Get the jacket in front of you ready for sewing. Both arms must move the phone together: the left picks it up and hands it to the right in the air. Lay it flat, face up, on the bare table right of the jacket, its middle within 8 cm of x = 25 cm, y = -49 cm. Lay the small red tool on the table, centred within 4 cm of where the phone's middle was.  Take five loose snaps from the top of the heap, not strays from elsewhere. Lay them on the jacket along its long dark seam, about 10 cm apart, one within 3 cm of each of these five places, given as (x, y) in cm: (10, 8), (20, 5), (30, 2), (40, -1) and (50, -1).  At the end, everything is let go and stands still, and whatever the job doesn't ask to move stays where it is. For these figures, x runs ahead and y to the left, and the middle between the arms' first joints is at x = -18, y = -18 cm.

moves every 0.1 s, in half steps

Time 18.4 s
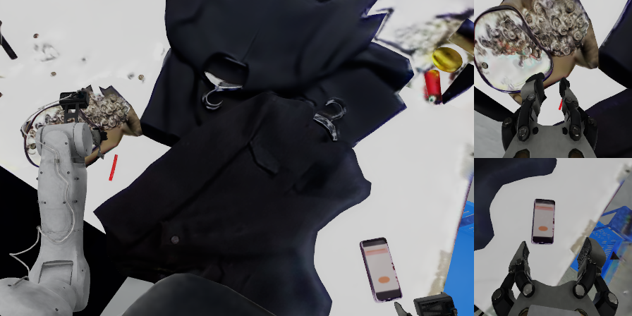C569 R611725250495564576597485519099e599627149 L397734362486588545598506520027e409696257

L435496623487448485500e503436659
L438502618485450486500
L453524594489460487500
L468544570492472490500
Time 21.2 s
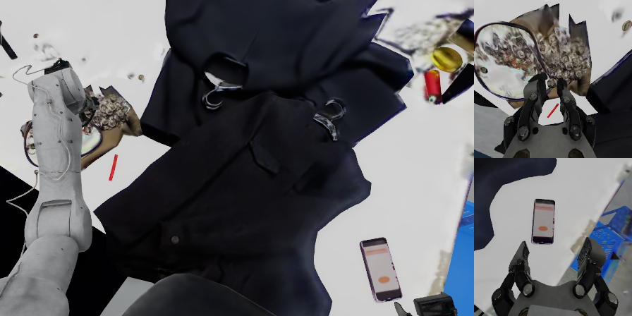C569 R611725250495564576597485519099e599627149 L394732375488594532593499537017e409685279

L591494387501550502490
L589500386501552504490
L578506379499556511490
L594506382499556503490e437494413
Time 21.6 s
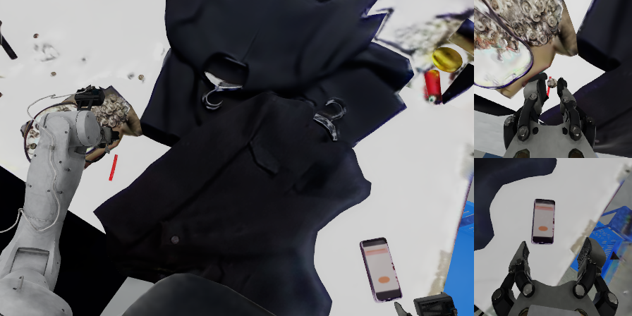C569 R611725250495564576597485519099e599627149 L414731353501594535600499501017e394689258

L592502385499556503490e439484425
L590502386499554504490
L592502385501554502490
L596502384500554500490e448466458
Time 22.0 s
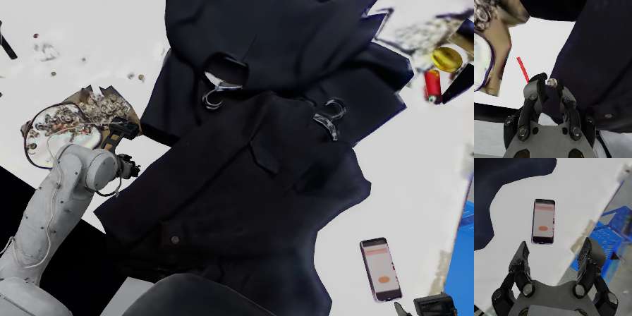C569 R611725250495564576597485519099e599627149 L430731333511594533595500467017e386687246

L596504384498554501490e442454477
L592504383499554503490
L589522388498550501490
L583538396500544500490e479478507
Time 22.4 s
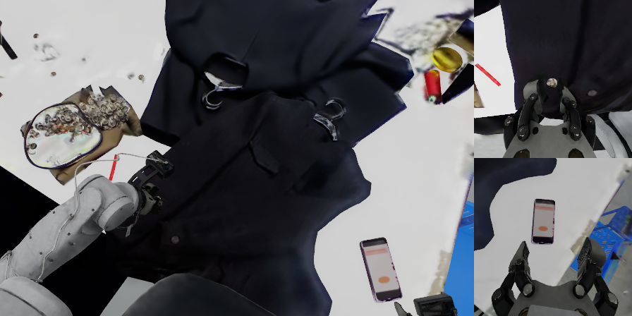C569 R611725250495564576597485519099e599627149 L451734309523594526574500433017e378681242

L555558431498528501490e482480515
L525570462498516501490
L506556487
L501536491
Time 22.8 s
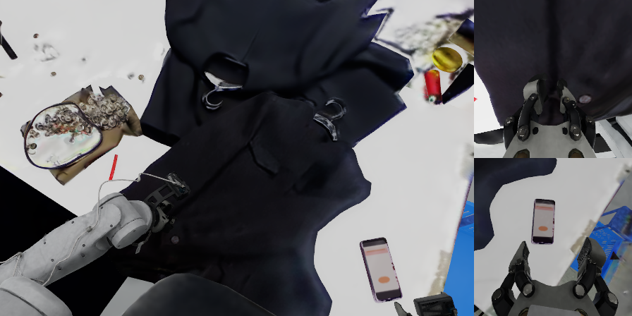C569 R611725250495564576597485519099e599627149 L457745302526594523567500426017e376680243

L501516497500500500514
L501506497500500500511
L502502499500500500508e496494512
Le494492513
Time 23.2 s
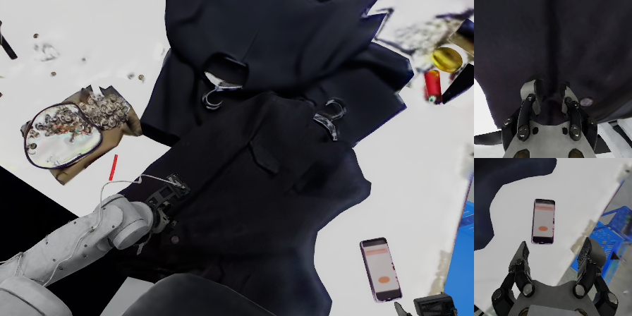C569 R611725250495564576597485519099e599627149 L457746302526594523567500426027e376679243

hold
hold
hold
L498480501
L497462503
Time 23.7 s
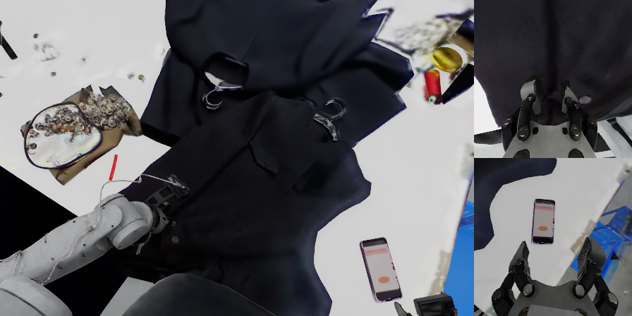C569 R611725250495564576597485519099e599627149 L457744301526594523567500426027e375678244

L477438531500494500500
L457426554500488500500
L430446589503482501500e470456535
L415476604503478501500e472454537
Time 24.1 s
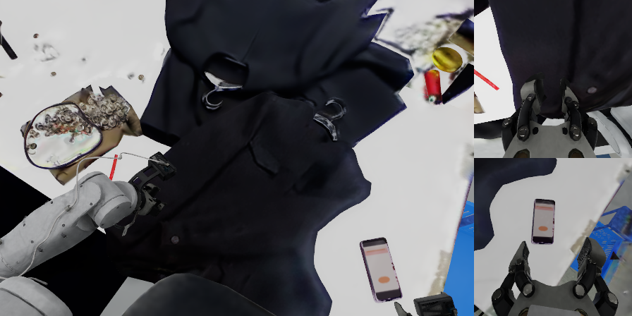C569 R611725250495564576597485519099e599627149 L447734313524594524574498432027e372673249

L399494616502476506500
L403498613501476504500
L405496614501474502500
L407494613500474500500e498478545
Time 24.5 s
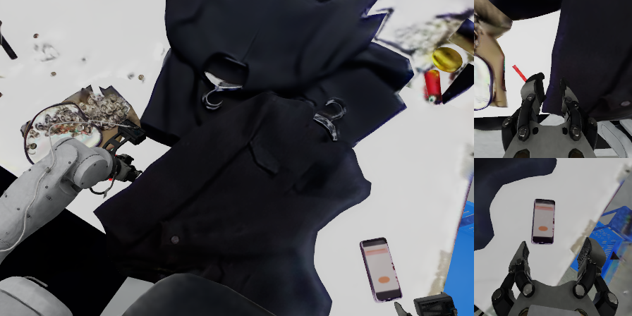C569 R611725250495564576597485519099e599627149 L428734335519595527584499446027e371669255

L407494613501474502500e501474552
L403494614501476504500
L408496611501476502500
L409494613502474499500
